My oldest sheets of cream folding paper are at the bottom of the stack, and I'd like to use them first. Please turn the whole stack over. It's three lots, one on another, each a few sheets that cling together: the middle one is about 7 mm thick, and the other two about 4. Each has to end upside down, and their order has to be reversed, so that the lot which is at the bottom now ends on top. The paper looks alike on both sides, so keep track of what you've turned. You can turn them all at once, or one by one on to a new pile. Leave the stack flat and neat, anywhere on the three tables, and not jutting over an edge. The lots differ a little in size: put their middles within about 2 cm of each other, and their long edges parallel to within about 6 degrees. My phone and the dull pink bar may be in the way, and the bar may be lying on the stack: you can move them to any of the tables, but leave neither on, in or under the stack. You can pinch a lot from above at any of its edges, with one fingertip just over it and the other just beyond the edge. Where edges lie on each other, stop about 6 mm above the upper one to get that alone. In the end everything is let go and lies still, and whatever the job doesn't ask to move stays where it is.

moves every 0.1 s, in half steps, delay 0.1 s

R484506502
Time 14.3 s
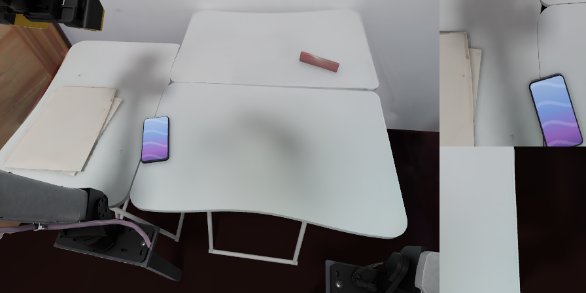C558 R590565325509587549598500481094 L433565355507587549599502483094

R468512505500498500500
R432526511502496499500
R406530512506498498500
R385536512506500500500
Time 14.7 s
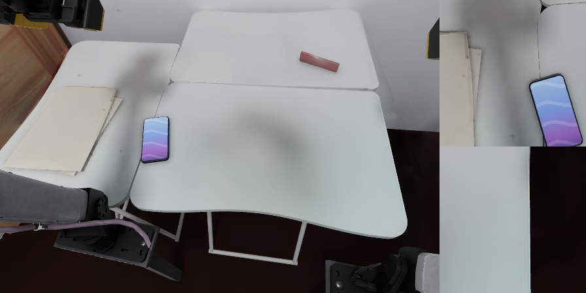C558 R579570327505587549599500489094 L433565355507587549599502483094

R383542513506504500500
R384546517506508500500
R386546516506510500500
R388544517506512500500
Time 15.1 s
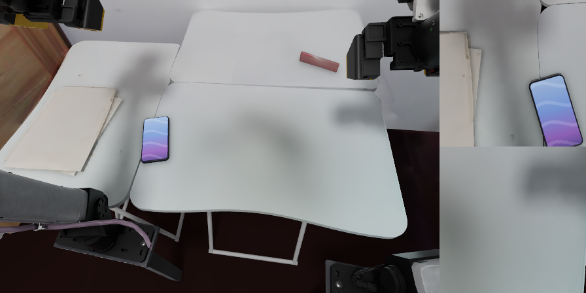C558 R556578330501586551600501497094 L433565355507587549599502483094

R390548521506512498500
R389554526504512499500
R387554526506510498500
R384552525506508498500
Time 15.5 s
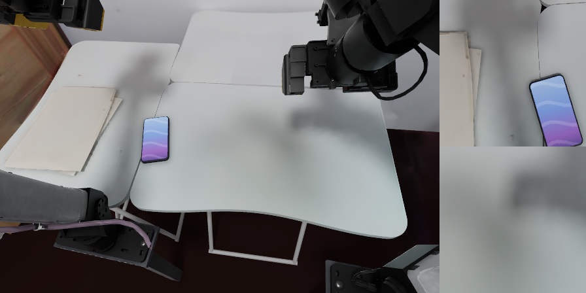C558 R534587334500585552600501499094 L433565355507587549599502483094

R384552523506506498500
R382550525506506498500
R378540531511506501500
R371528537513504502500
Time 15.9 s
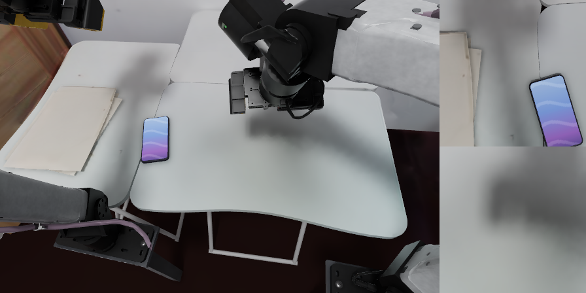C558 R513599336501586551600498502094 L433565355507587549599502483094

R369524538514502504500
R369526536514500504500
R368528534514500504500
R366530534512500505500
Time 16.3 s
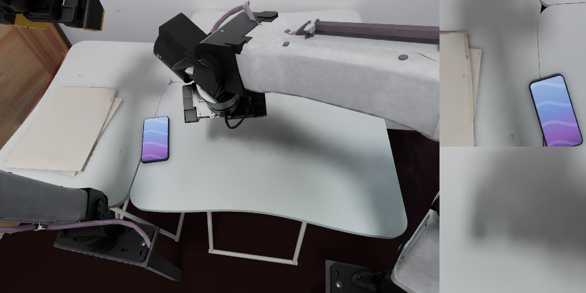C558 R491608341499585553600498505094 L433565355507587548599502483094

R362530535512498505500
R364534535512498505500
R366538532511496503500
R379550527511498501500
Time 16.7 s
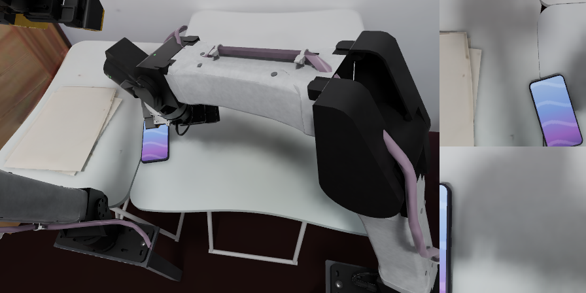C558 R468616346496584555600499509094 L433565355507587548599502483094

R390558523509498502500
R418560519509500502500
R438556516507502502500
R458538514507504502500
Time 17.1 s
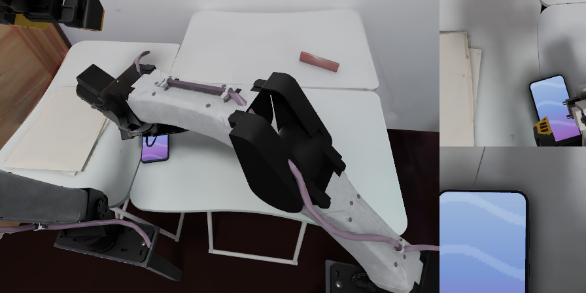C558 R454629348496583555599498511094 L433565355507587548599502483094

R468522511507504504500
R481506506507504502500
R485496504507502502500
R487490504509502504500
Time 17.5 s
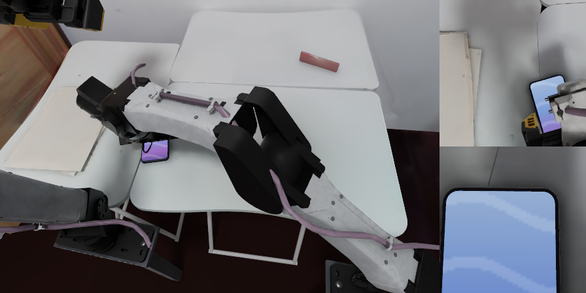C558 R451633349495583555599498511094 L433565355507587548599502483094

R488492503507502502500
R492494502506502500500
R494494502506502500500
R494496502
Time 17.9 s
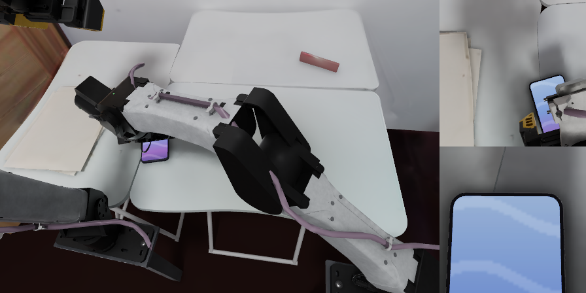C558 R451632349495582557599499510094 L433565355507587548599502483094

R494498502
R497498503
R497498505
hold
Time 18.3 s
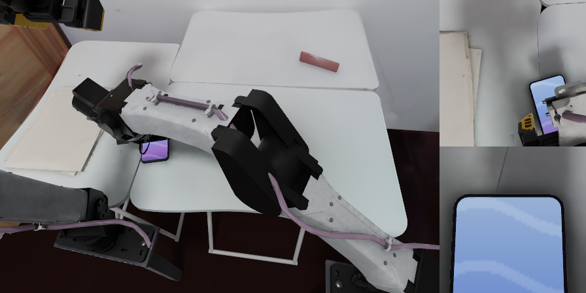C558 R450632349496581558599498510094 L433565355507587548599502483094

hold
hold
hold
R499506498
R499512496
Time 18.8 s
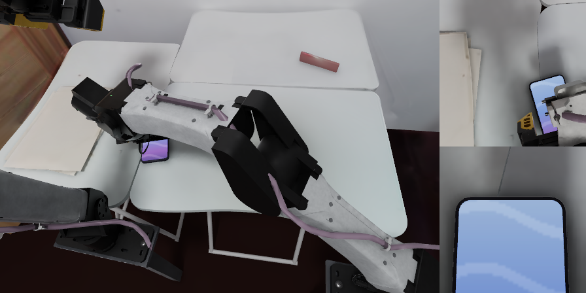C558 R450632350495581559600499510094 L433565355507587548599502483094

R502514493
R507522490
R509528487496500495500
R510526485496500495500
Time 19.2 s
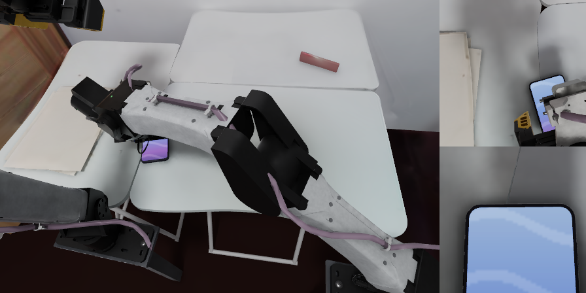C558 R448632350494580559600501509094 L433565355507587548599502483094

R508526485496500495500
R510530485496500495500
R509524487496500495500
R512528484496500493500
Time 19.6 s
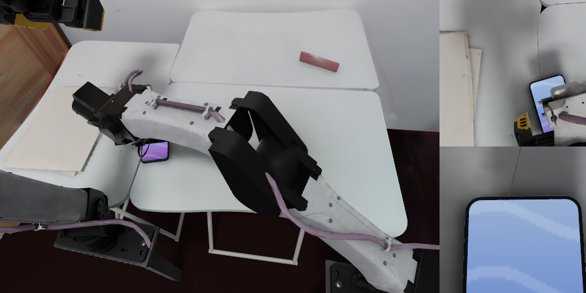C558 R448634349493580559600501509094 L433565355507587548599502483094

R510528485496500495500
R512528484496500495500
R513528486496500493500
R511524488496500495500
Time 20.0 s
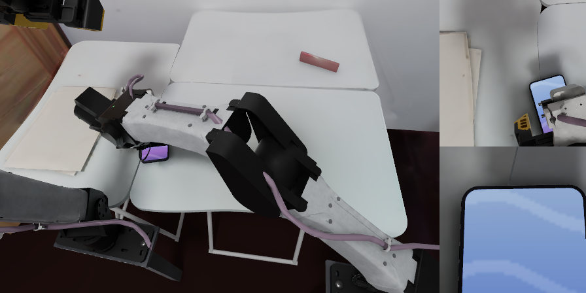C558 R448636348494580559600501509094 L433565355507587548599502483094

R510524491
R512528490496500495500
R513530488496500493500
R513532488496500493500
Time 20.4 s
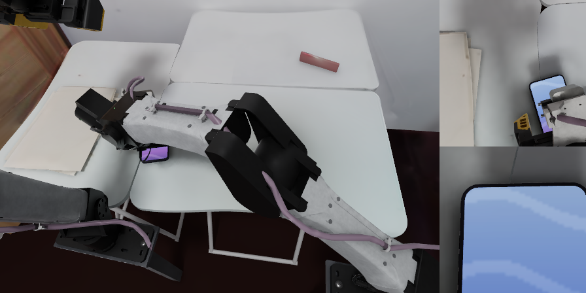C558 R448637349493580559600502509094 L433565355507587548599502483094

R511534488496500493500
R513536488496500493500
R513538488496500493500
R513536488496500493500
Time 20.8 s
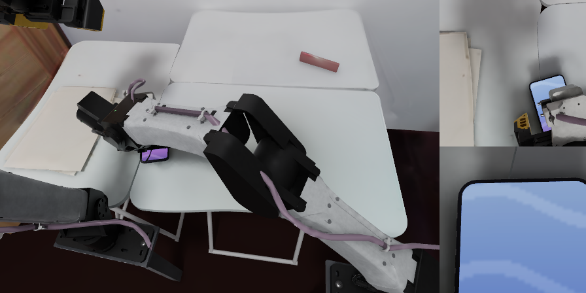C558 R448639349493580559600502509094 L433565355507587548599502483094

R513536488496498493500
R513536488496498493500
R515540487495498491500
R500500500500500500500
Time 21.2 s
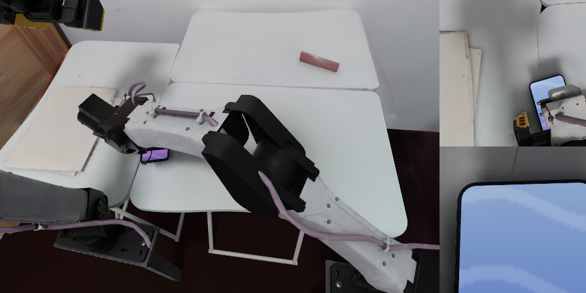C558 R447639349493579561600502508094 L433565355507587548599502483094

hold
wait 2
R500498500
R500496500
R502496499500500500465
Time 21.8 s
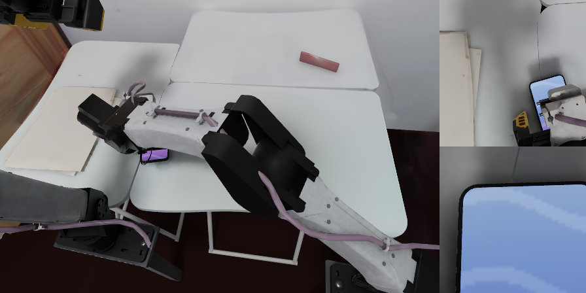C558 R447639349493578562600503508094 L433565355507587548599502483094

R503500497499500498465
R503502497499500498483
R503502497499500498489
R503502497499500498489
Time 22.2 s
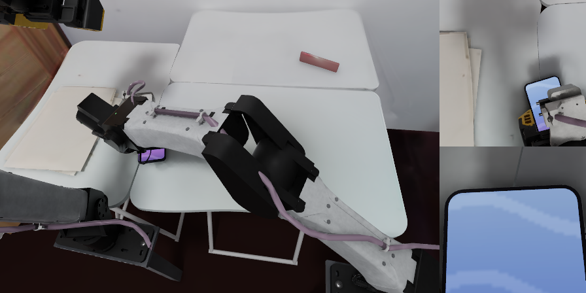C558 R447639350493578562600503508071 L433565355507587548599502483094

R503502497499500498489
R503502497
R503502497
R504502499
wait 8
R505484496 L487508504
R507468494 L473516508
R531440491 L445532518500500500489
R549412488 L422542526502504499489
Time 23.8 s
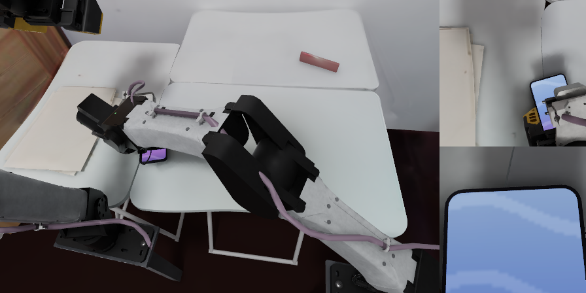C558 R450638348496579561600499507071 L428568356505588548599501486089

R587416490500498506490 L405556531502506499486
R605422497504498513490 L400564537501512498491
R624430506506500515490 L400568537501514498486
R634442509505500511490 L400568537501516498490
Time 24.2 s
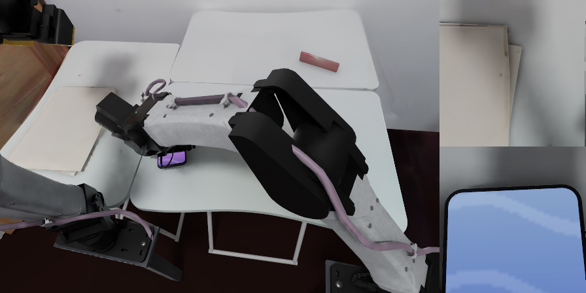C558 R467633344497580560600499508071 L410578361504588547600501490070

R633452506505498509490 L400566537504516499486
R627458501503496510490 L398564537504514499490
R627460501503496510490 L398564536504512499486
R625460502505494509490 L396564536503512497490
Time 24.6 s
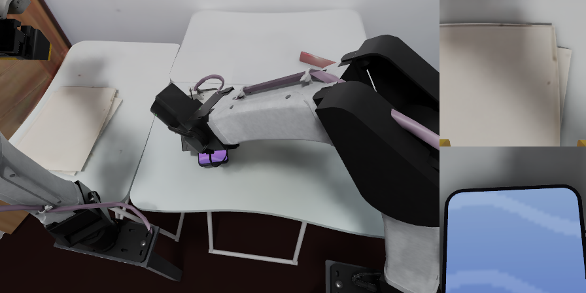C558 R492632342497580559600499506071 L392591367506589545599499489052

R617468502505494509490 L398554537506512498487
R606476501504492507490 L398540544511510501492
R573500502504492507490 L412522542514510504491
R545520504504492507490 L425514536514508504495
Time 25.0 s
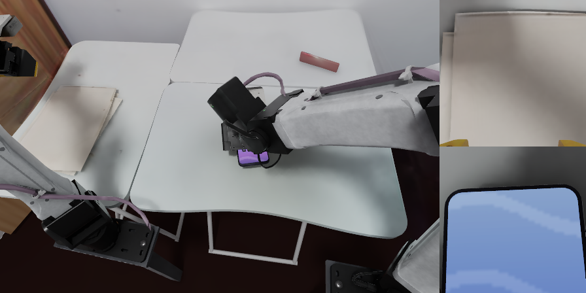C558 R513632341498580560600500505071 L376603371509590543599496487037

R514524504504492507490 L444504529512508505495
R502518506504494507490 L455498525512506505500
R495512510504496507490 L469488521512506505500
R496514509502496506490 L478482517511504503500
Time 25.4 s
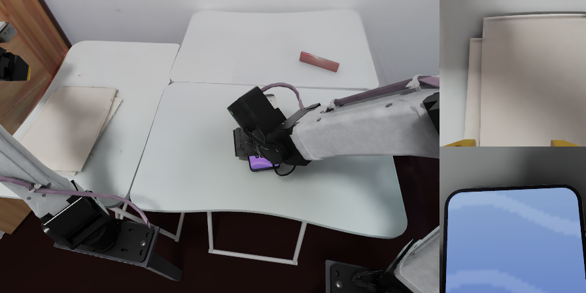C558 R515637341495579561600501507071 L371607373510589544599496486033

R498510507 L481480514511504503500
R496502509 L483482513509504504500
R495496512 L485484513509504502500
R497496511 L485484513509502502500
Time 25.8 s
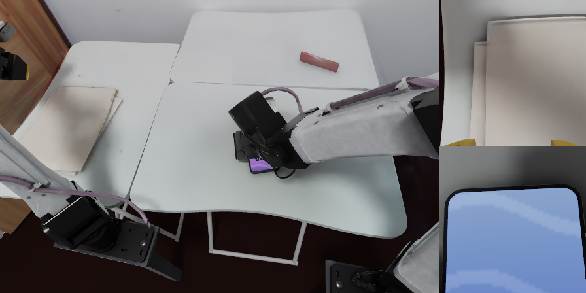C558 R515638340495579561600501508071 L370606374509589545599497485033

R497496511 L490488507507502502500
R496496509 L495492504
R496496507 L497496505
R497496505 L497496503
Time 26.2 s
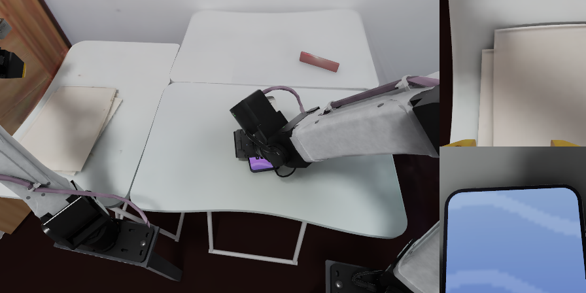C558 R515638341493579561600502508071 L369605375510588547599498484033

R497498503
R499498502
hold
hold
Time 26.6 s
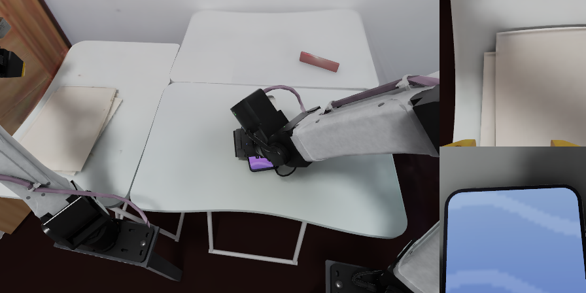C558 R515638342492579561600503509071 L368604375509587548599498484033

hold
R501498502500500500518 L496516493
R500498500500500500518 L492532488
R500498500500500500512 L489572468
L494610450494500493500
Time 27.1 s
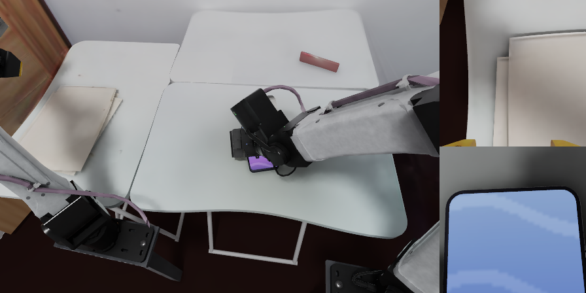C558 R515638342492579561600503509088 L365607375506586551599502484033

R498480501 L496620441491502492500
R498460501 L499616444493502491500
R499410502 L504602457494504493500
R492356515509502508500 L513594465493504491500
